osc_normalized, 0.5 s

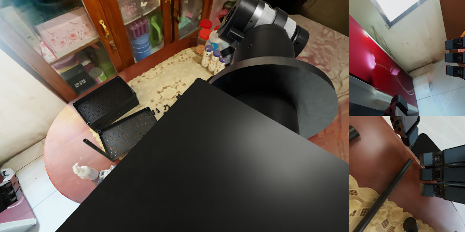R 123 -377 47, -2 -4 -100, -16 -99 4, 31, tips -111 -66 130, -102 -103 130, -77 -121 128, -54 -139 121. L 606 419 183, 78 54 -33, 52 -84 -14, 114, tips -111 42 144, -162 175 129, -136 197 129, -109 215 122. Base. Head -52 62. Camera 19 -49 910, 29 -37 -88, -79 -62 0

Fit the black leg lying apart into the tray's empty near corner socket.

[0.117, 0.007, -0.024, -0.002, 0.000, 0.002, 0.47, 0.000, 0.000, 0.000, 0.000, 0.000, 0.000, 0.000, 0.000, 0.000, 0.000, 0.000, 0.000, 0.000, 0.000, 0.000, 0.000, 0.000, 0.000, -1.00, 0.000, 0.000, 0.000, 0.000, 0.000, 0.000, 0.000, 0.000, 0.000, 0.000, 0.000, 0.000, 0.000, 0.000, 0.000, 0.000, 0.000]
